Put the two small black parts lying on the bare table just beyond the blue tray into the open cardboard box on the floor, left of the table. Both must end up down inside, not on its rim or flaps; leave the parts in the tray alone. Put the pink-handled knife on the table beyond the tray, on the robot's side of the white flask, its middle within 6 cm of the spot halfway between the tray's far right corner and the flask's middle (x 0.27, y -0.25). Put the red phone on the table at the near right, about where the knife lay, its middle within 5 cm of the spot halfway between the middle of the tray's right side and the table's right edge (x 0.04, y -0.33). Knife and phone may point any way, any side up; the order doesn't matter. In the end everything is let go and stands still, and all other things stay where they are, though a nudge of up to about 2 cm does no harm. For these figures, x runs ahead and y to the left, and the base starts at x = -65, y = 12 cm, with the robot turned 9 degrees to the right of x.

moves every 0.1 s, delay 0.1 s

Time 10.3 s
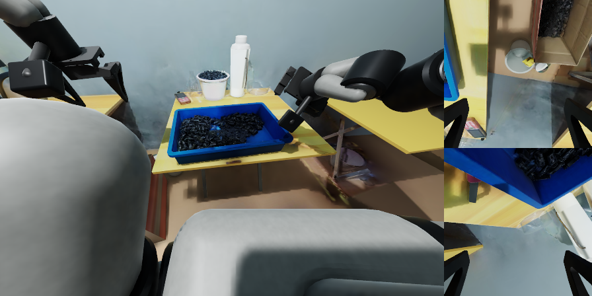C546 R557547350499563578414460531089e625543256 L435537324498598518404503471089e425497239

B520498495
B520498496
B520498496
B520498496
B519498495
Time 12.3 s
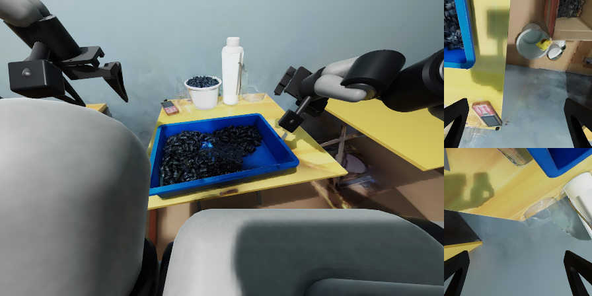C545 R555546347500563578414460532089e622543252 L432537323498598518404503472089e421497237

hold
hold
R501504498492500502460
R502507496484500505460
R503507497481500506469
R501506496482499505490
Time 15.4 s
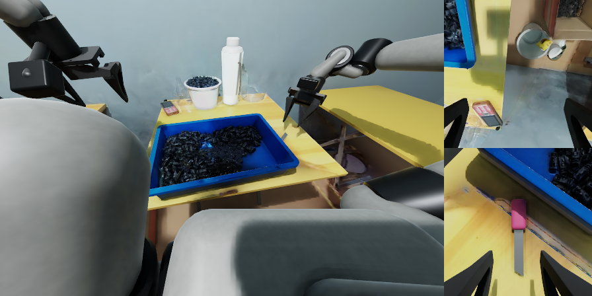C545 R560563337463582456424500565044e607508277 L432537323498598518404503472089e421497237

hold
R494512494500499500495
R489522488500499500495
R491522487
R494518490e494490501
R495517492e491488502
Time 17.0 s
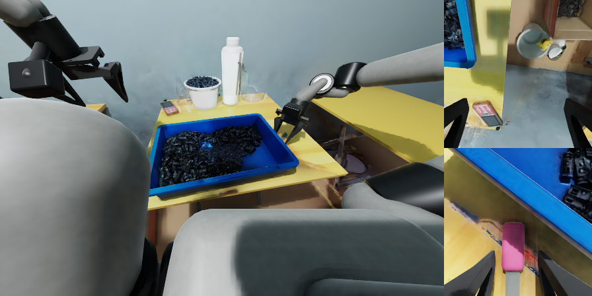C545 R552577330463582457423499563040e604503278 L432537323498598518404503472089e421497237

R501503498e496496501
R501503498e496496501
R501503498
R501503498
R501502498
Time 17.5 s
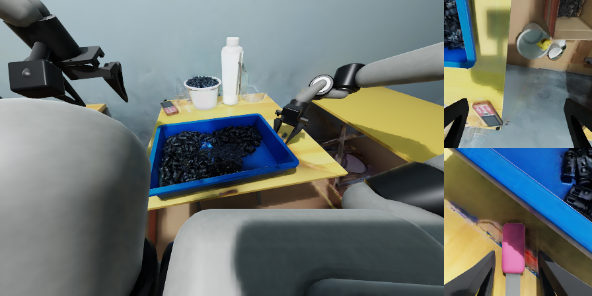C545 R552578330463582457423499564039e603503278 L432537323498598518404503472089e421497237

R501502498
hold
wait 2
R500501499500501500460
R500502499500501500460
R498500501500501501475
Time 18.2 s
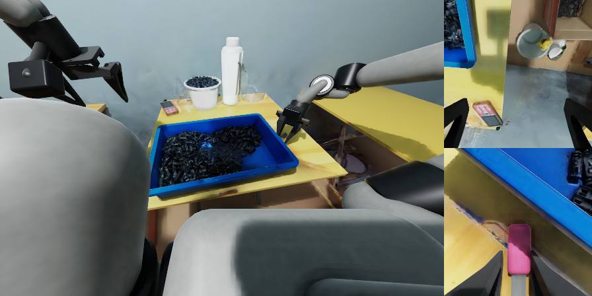C545 R552578329464583456422500563022e603502278 L432537323498598518404503472089e421497237

R500500500500500500481
R500500500500500500481
R499499501500500501481
R506483510e493493502
R512467520e490491503
R512463532502505499490
R506466536503507500490
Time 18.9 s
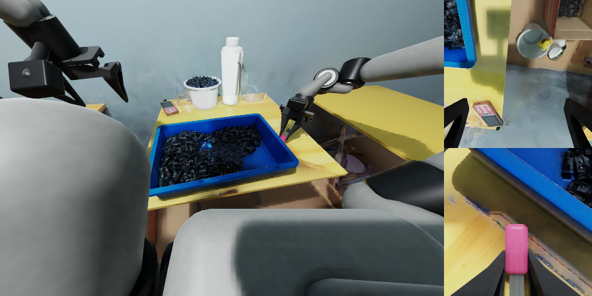C545 R555572333463581455424501564020e601501279 L432537323498598518404503472089e421497237

R500476534501512500490
R496484533501518500490
R493490533500520500490
R492490537501521500490
R490490538502521501490e496504507
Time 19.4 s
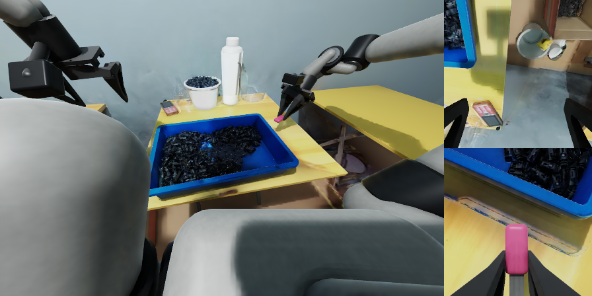C545 R555563347455582464439502580020e596498282 L432537323498598518404503472089e421497237

R488492536502520500490e498506507
R484494534502519501490
R484496533501521501490
R479499529501520501490
R475500527501519500490e497506507
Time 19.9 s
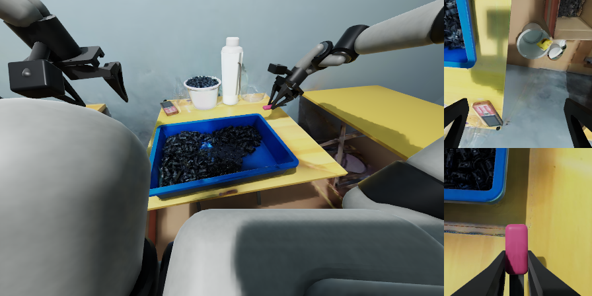C545 R549562365445582485476501597020e592498286 L432537323498598518404503472089e421497237

R472501524501519500490e499509507
R471504522502520501490
R475507522501522501490
R468507519500519501490e490509512
R466507518500518501490e491514514
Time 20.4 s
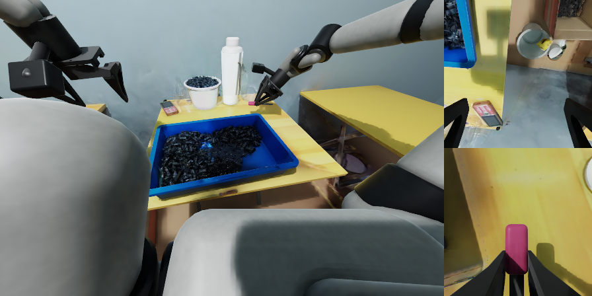C545 R536564377444583507512500599020e587500290 L432537323498598518404503472089e421497237

R473508521501519501490
R486505514500513500490
R485506508501508501490e499516509
R487508510501508501490e504521510
R490511510501508502490
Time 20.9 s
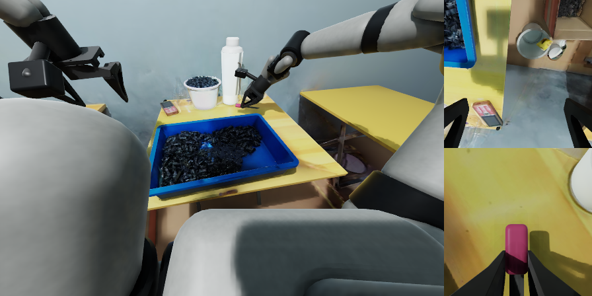C545 R525569382448584518533501594020e583504295 L432537323498598518404503472089e421497237

R498512508500506501490
R496507504
R496504503e506516504
R497502503e508518504
R499505502
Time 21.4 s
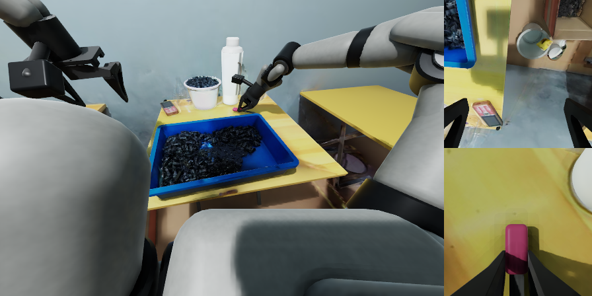C545 R522576384449583521539501592020e584511298 L432537323498598518404503472089e421497237

R504504506
R501501505
R501501505
R501500504e503508501
R501500503e503508501
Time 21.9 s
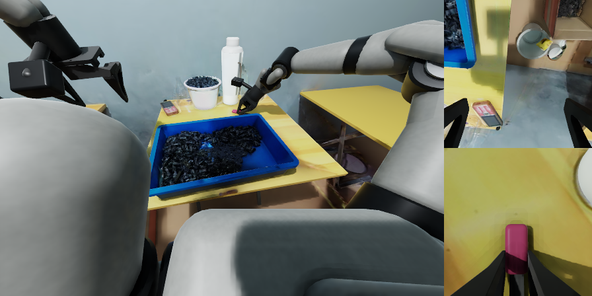C545 R522578385449583522539501592020e585514299 L432537323498598518404503472089e421497237

hold
R501500502
hold
hold
hold
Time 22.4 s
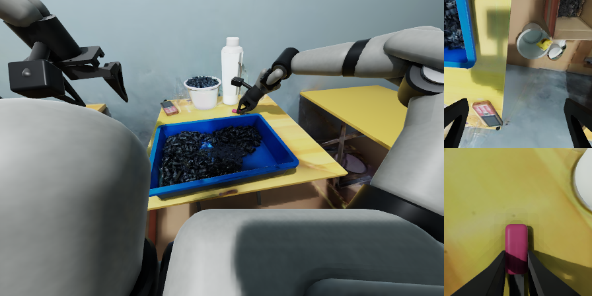C545 R522578385448583522540500592020e585516299 L432537323498598518404503472089e421497237

hold
hold
R500500500500500500519 L500501500500500500494
R500500500500500500519 L500501500500500500494
R500500500500500500517
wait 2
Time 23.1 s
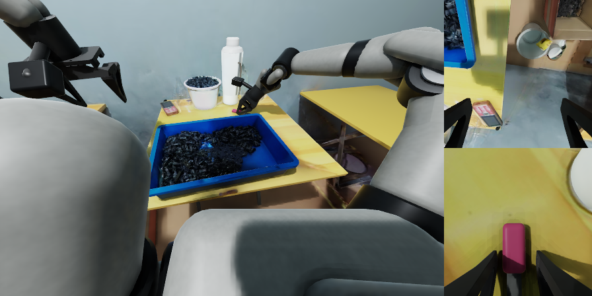C545 R522578386448582523541500591036e586516299 L432537323498598518404503472083e421497238

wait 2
R506488498 L502505514502498501500
R512476497 L504511528503497501500
R515472499 L507514529503497500500
R522472502 L508516528503497500500
R529479500 L507515530503497502500
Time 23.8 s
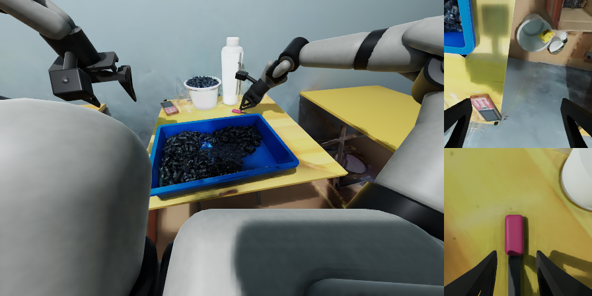C545 R525572385448582522540501592036e587514297 L433540331495598522405502468083e419500242

R532482501e517501490 L508514530503498501500
R532484501e517504490 L507516529502497501500
R532484502 L506516530503496502500
R534486503 L506515529503497501500
R536486504 L506516529503497501500
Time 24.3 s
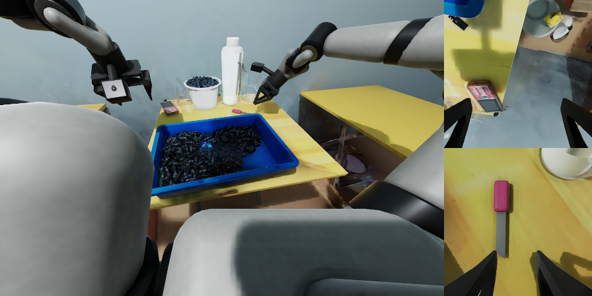C545 R542565384449583521540502592036e595513292 L436547347490595528407501462083e415511255

R534481504 L505515532503496501500
R533482505 L505515530503496501500
R534484504 L506516530503497501500
R535485503 L506515531503497502500
R534484504 L506514529503496501500e507512522
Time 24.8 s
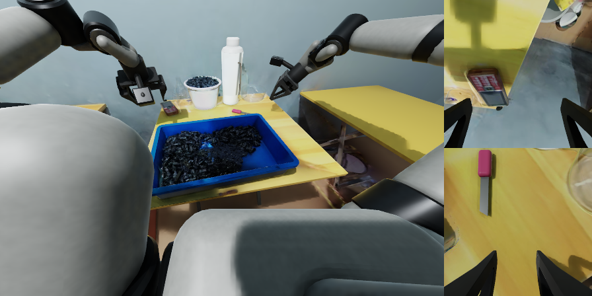C545 R558560385448583521540502592036e600513288 L438553362484593533410500457083e414523268

R534483504 L507515529503496500500e509506520
R533484503 L506510530504497501500
R532485503e506505497 L507505530505497501500
R520489502e504505498 L507506518503498500500
R514491502 L504507514e507494507
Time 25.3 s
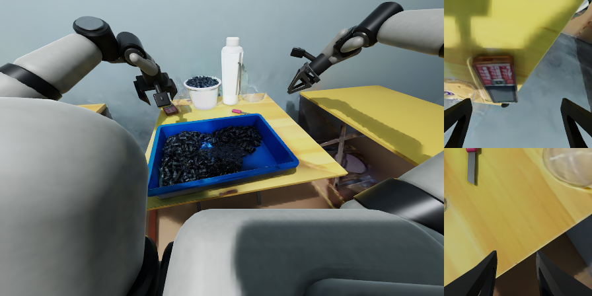C545 R574554386449583521541501591036e603514286 L440560375479591537412499452083e418529278

R515495501 L501506514501498500500e507490506
R517494502 L501502514503497501500
R514495502 L505500513503499500500
R511495501 L503503510501499500500
R510496501 L502504508e505494504
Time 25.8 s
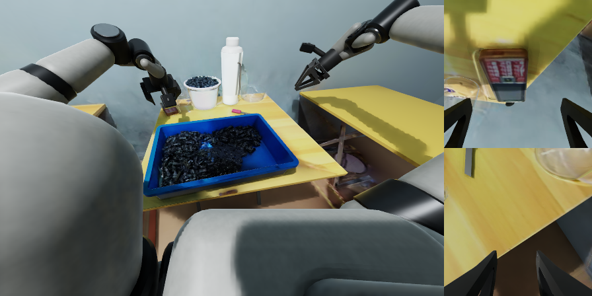C545 R580551386448582522540501591036e604515285 L441563381477589539414500449083e421528281

R509496501 L501503507501499500500e505491502
R509495502 L501499507
R509496501 L501499508502499500500
R508497501 L501502506
R505498501 L501503503
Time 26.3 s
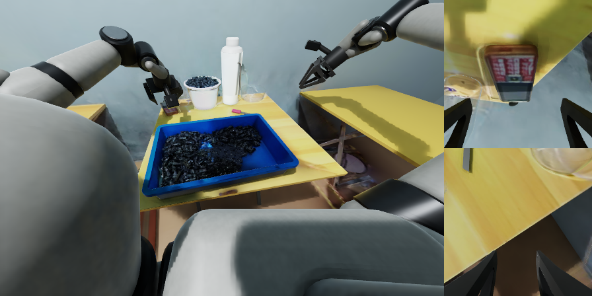C545 R584549386448582522540501591036e604515285 L442564385476589540414500449083e423527284

R503499501 Le501496500
R502499501 Le501495499
hold
R502499501 L498499501
R502499501 L498501500
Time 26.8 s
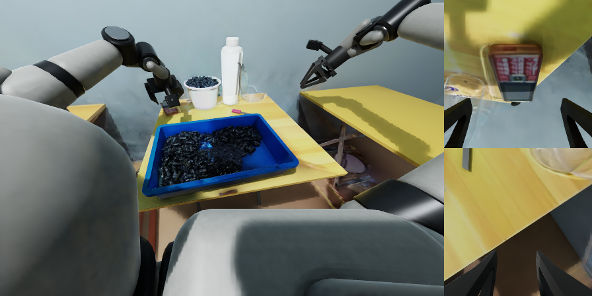C545 R585549386448582523541501591036e604515285 L442564386476588540414500449083e424526284

hold
hold
hold
hold
hold
hold
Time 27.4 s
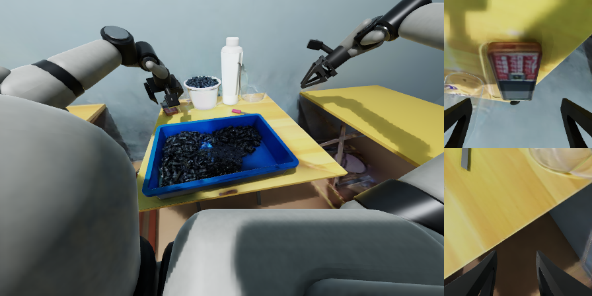C545 R585549386448582523541500591036e604515285 L442564386476588540414501448083e424526284

hold
L496512505
L493521510
L493524509
L497523506
L498517505
L498513505
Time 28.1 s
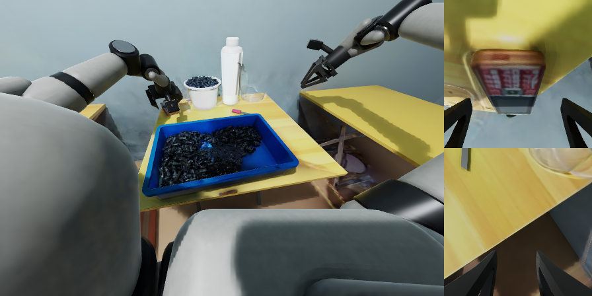C545 R586549386448582523541500591036e604515285 L438572390476588540415501447083e425530286

L499512503
L500508501
L500507501
L500508501
L500510501
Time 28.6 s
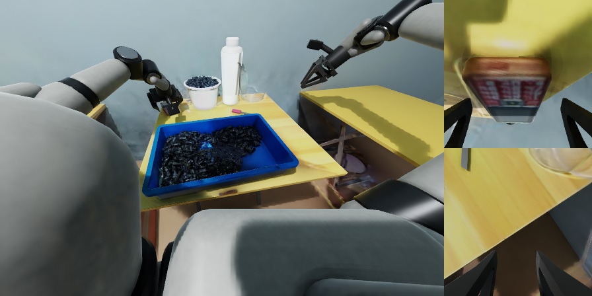C545 R586549386448582523541500591036e604515285 L437575391476588541415501448083e425532287

L500511501
L501509501
L501506500
L501503499
L501503499
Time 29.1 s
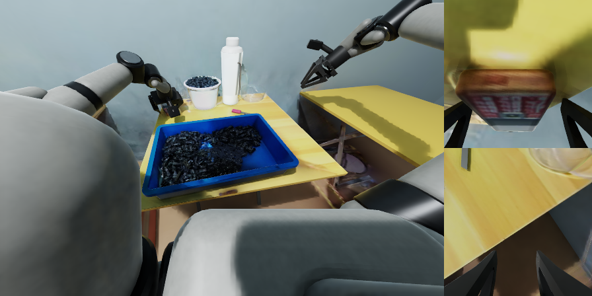C545 R586549386448582523541500591036e604515285 L437578392476588541415501448083e425533288

L501503499
L500503499
L500503499
L500502499
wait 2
L500501500500500501460
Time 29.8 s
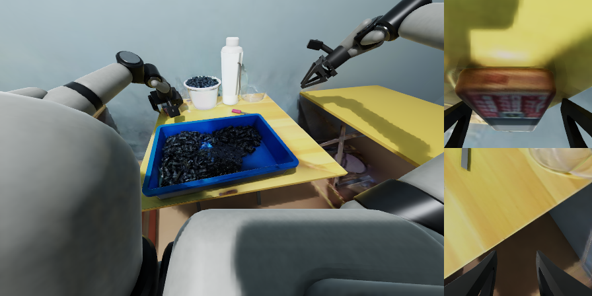C545 R586549386448582523541500591036e604515285 L437578392476588541415501448083e425533288

L500501500500500501460
L502501500500500500460
L503501500500501499460
L503501500500501500460
L501500500500500500460
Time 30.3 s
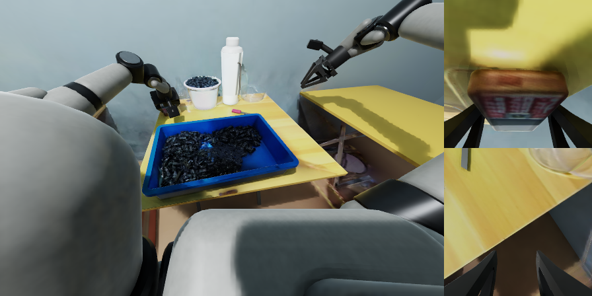C545 R586549386448582523541500591036e604515285 L437578392475588541415501448056e425533287

L500487491
L498474483
L503464473
L506457470502498501490
L516463473
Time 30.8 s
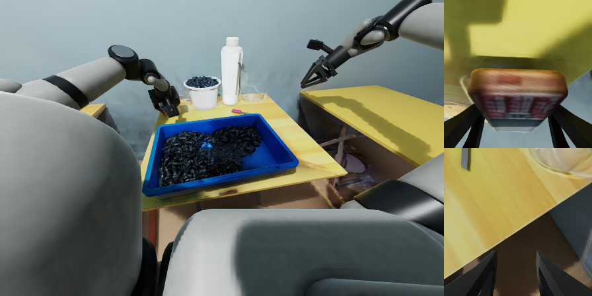C545 R586549386448582523541500591036e604515285 L439574385477589539414500449056e422529283

L519473477
L522482478
L514487486
L514484488
L519483485e503483491
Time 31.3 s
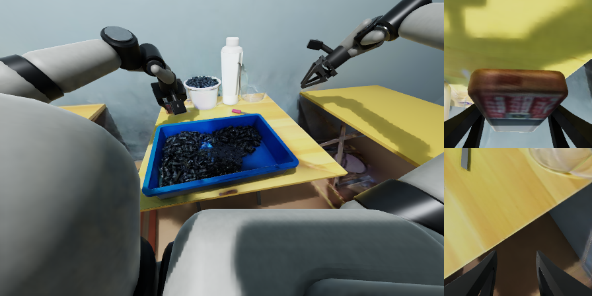C545 R586549386448582523541500591036e604515285 L451564373478589539413500450056e419521275

L529480481e504480490
L517482489
L518484493502502501490
L523489492502503501490
L535489489501506500490
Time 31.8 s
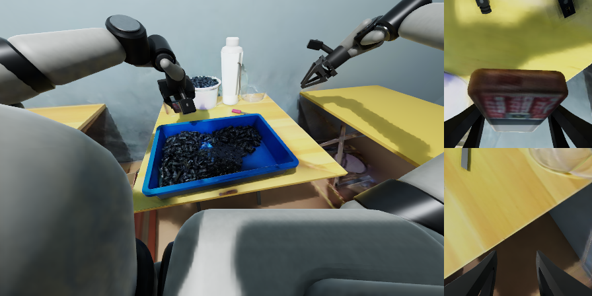C545 R586549386448582523541500591036e604515285 L462559366477589540413500450056e421516273

L524491493501504500490e506489501
L523493496501504500490e508489502
L528490498502505500490
L537488498503506499490
L526493497502505500490
